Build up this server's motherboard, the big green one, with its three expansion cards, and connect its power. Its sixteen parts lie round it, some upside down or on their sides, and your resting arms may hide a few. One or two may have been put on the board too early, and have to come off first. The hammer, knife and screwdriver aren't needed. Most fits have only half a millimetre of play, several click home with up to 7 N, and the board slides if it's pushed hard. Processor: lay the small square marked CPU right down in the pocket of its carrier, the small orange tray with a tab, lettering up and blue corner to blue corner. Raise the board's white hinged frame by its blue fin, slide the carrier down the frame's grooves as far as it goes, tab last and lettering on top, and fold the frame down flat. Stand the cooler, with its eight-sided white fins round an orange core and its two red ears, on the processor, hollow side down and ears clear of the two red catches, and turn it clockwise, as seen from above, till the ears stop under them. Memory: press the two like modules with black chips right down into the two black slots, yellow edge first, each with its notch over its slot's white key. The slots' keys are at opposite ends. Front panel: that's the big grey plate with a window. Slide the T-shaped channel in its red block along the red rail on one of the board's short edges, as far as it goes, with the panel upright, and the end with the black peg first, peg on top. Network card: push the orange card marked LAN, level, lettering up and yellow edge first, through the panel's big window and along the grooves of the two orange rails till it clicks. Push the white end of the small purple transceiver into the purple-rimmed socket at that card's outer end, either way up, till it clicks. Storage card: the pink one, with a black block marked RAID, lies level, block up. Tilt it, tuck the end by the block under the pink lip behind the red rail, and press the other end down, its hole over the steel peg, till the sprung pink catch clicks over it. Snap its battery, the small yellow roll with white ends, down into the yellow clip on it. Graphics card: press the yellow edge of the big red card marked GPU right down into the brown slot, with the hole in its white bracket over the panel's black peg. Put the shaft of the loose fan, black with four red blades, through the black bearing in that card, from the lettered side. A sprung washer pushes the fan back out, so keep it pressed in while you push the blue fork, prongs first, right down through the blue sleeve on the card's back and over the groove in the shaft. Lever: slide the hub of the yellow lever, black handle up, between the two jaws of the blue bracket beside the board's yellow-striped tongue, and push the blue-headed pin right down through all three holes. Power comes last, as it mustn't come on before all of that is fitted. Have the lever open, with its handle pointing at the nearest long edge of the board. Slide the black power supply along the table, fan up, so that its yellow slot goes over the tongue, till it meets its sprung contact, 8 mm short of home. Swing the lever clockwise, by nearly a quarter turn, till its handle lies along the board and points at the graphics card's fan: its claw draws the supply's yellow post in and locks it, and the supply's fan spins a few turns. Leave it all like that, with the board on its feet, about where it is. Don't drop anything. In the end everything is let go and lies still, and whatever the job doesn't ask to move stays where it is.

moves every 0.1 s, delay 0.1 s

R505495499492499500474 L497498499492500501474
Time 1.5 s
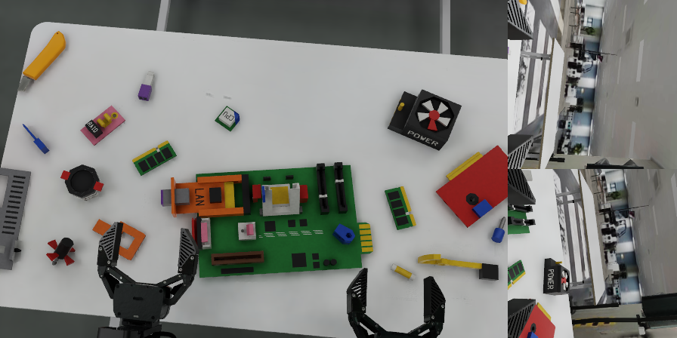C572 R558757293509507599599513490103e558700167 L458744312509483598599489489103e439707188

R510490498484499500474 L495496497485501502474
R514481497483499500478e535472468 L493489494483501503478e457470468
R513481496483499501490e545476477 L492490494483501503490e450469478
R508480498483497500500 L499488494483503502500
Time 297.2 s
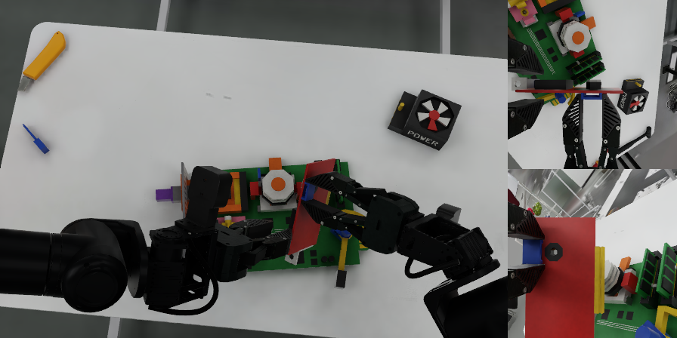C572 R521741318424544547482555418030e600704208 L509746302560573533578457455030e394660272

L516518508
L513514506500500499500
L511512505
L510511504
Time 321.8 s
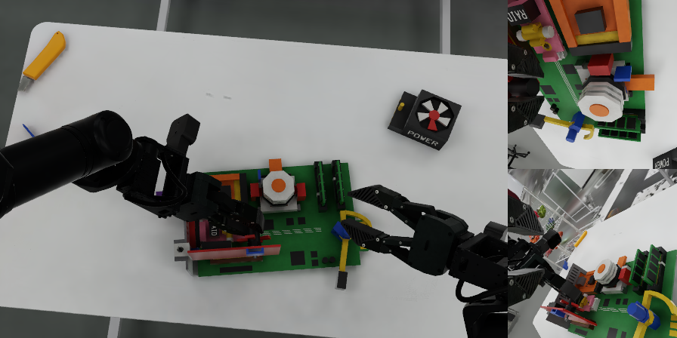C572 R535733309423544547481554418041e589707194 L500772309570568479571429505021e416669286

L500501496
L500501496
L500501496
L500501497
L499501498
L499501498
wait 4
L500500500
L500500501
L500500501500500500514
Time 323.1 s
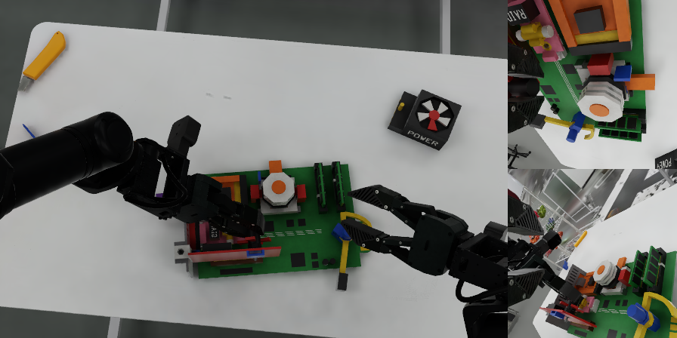C572 R535733309423544547481554418041e589707194 L500772308570568478571429505022e416669286

L500500502500500500509
L501500502500499500507
L502498506
L503497505
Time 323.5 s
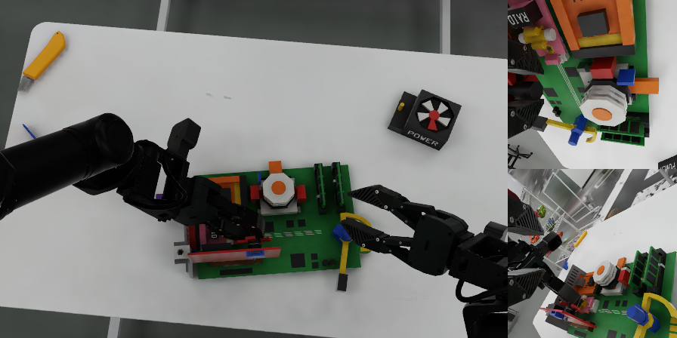C572 R535733309423544547481554418041e589707194 L499773307569569477571430505030e416669286

L502497505
L502497504
L488486507
L475474510
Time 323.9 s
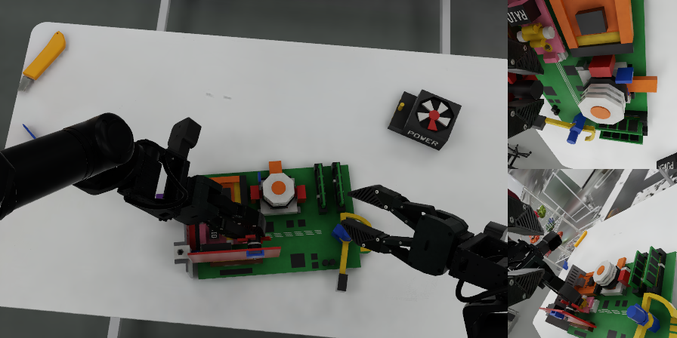C572 R535733309423544547481554418041e589707194 L499772308569568477571430506030e415668285

L469470514503497503500
L471471513506494507500
L478478509507491509500
L483485507508490510500
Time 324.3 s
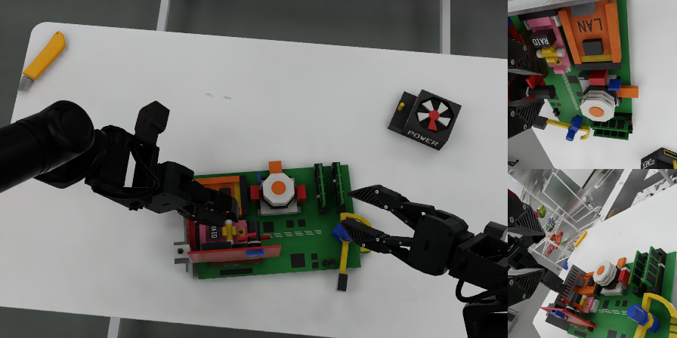C572 R535733309423544547481554418041e589707194 L487762313565575486576435507030e403660281

L483491505507490510500
L480494508507490511500
L475497510508490512500
L473499510508490511500e481500477
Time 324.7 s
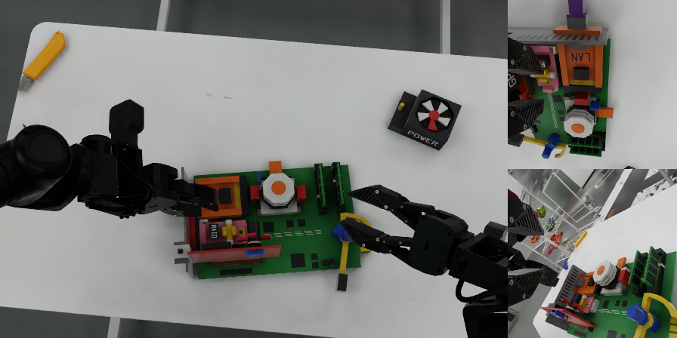C572 R535733309423544547481554418041e589707194 L477760317552586504585448513030e392655272

L469502510508489511500e483502478
L469504510507489510500
L481503505504494506500
L479505505504495507500
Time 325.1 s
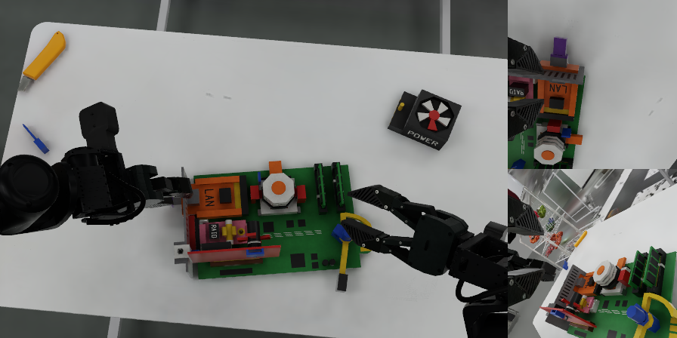C572 R535733309423544547481554418041e589707194 L465761322537591520589460521030e386655265

L471508508505492510500
L475507506504493507500
L476508505504494507500
L470509509505492509500
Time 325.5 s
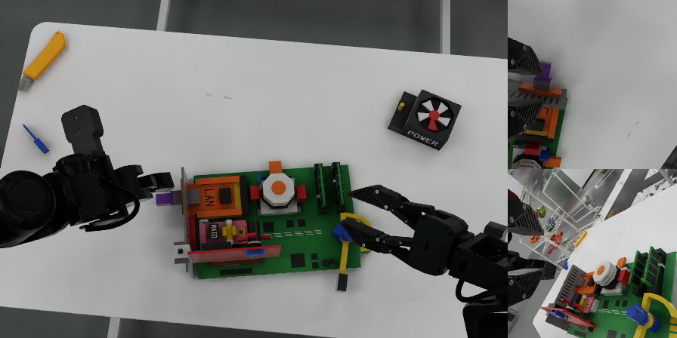C572 R535733309423544547481554418041e589707194 L455763326524592530591468527030e385655262

L474509506504493508500
L473509506504493507500
L469510508505493508500
L470510507504493508500
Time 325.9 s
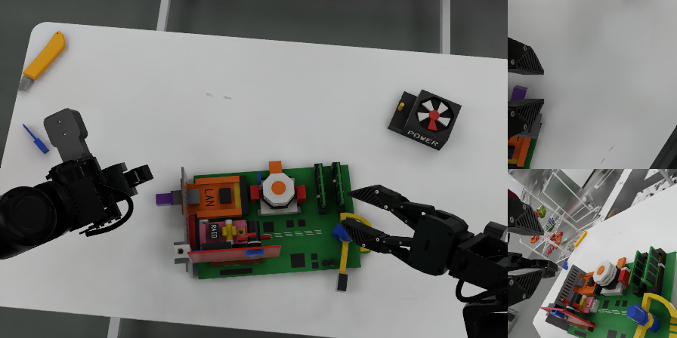C572 R535733309423544547481554418041e589707194 L443766331510592539591476534030e384656260

L470510507504493509500e501510496
L468510510505492509500e502512497
L472510509504492507500
L471510509505493508500
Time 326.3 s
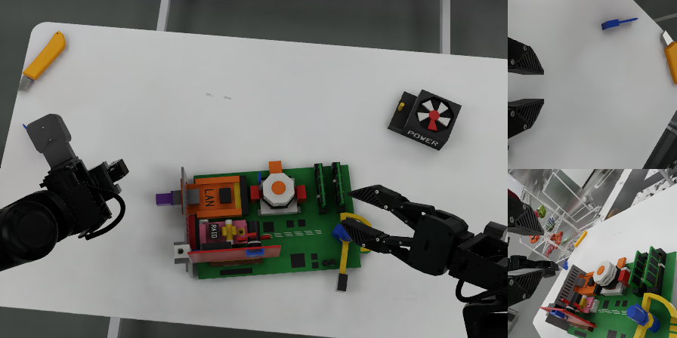C572 R535733309423544547481554418041e589707194 L431769335494589545589484543030e384659259

L468509511506492510500
L471510506504493509500
L472510507504493508500
L468510510505492509500
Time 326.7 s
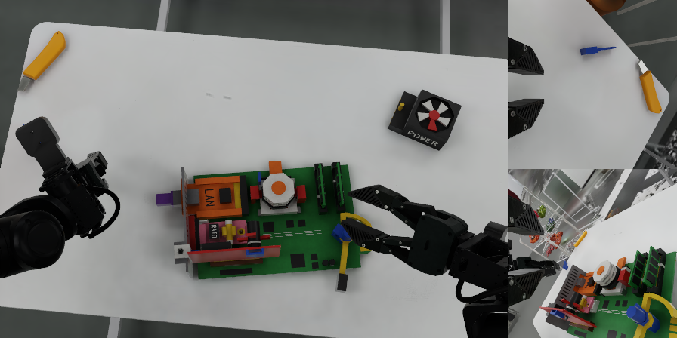C572 R535733309423544547481554418041e589707194 L419772339478584550585491551030e387663261

L473509507504493508500
L474509507504493508500
L474508508505493509500
L476508507504494508500e510517502
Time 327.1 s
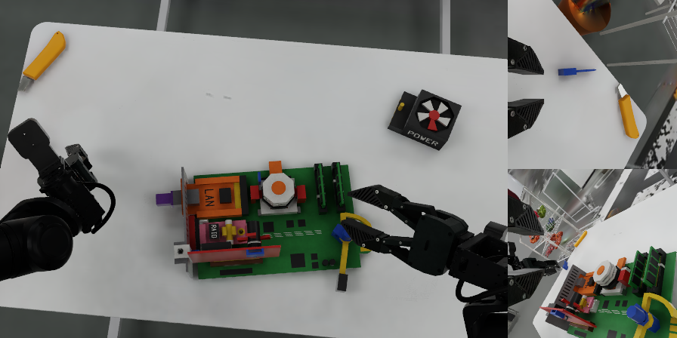C572 R535733309423544547481554418041e589707194 L407774344463576553580497560030e390667263

L485506503502496505500e505512499
L489507504501497502500
L493508507
L492508507
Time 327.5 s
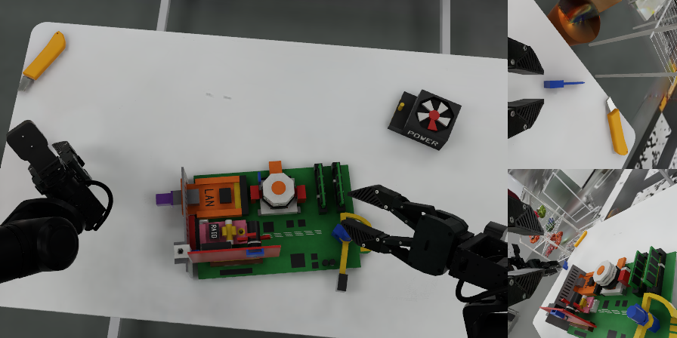C572 R535733309423544547481554418041e589707194 L401777346456572553577500564030e393672264

L493506505501499501500
L494505504
L496506504
L495505504
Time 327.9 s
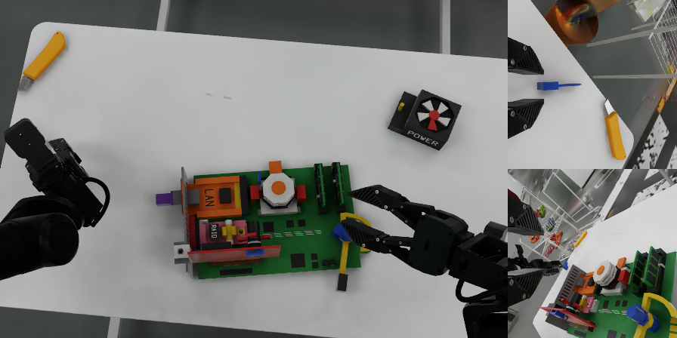C572 R535733309423544547481554418041e589707194 L399780348455571554577500564030e395674265

L496505504500499501500
L496504503
L499502501
L499501500
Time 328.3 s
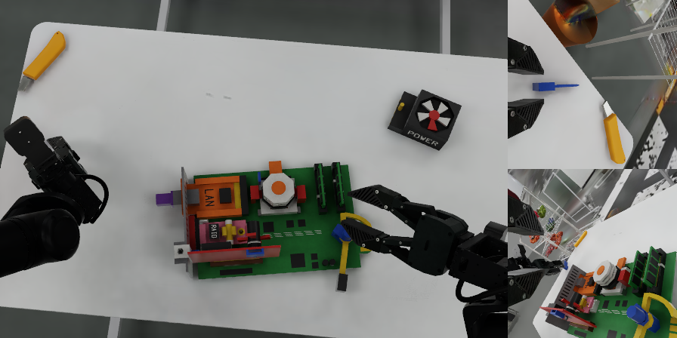C572 R535733309423544547481554418041e589707194 L397781349454571554576500565030e396675266

hold
hold
L496508506500498500500
L492516512501496500500
L492514510501497501500
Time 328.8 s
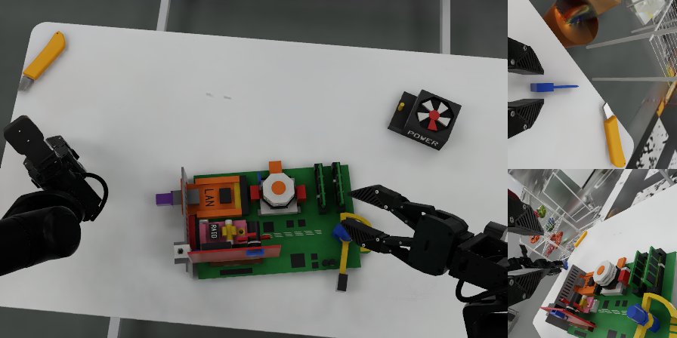C572 R535733309423544547481554418041e589707194 L396783351453571553575500566030e397676267

L494509505
L496504502
hold
L500500500500500500470
